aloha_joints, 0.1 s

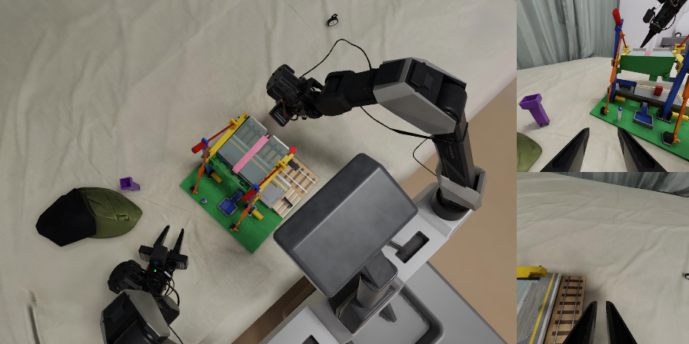R joints 26 109 -79 14 -22 10, 445 -186 191, 51 -4 -86, 11 -99 11, 10. L joints 5 119 -31 -62 -50 38, 385 236 110, 51 -71 -48, -82 -58 -1, 33. Camera 207 104 1060, 15 -14 -98, -67 -74 0
[0.084, 2.085, -0.541, -1.079, -0.866, 0.660, 0.35, 0.447, 1.902, -1.381, 0.240, -0.380, 0.167, 0.10]

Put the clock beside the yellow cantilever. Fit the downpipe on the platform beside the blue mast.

[0.091, 2.155, -0.634, -1.124, -0.816, 0.565, 0.36, 0.334, 1.884, -1.331, 0.169, -0.314, 0.095, 0.10]
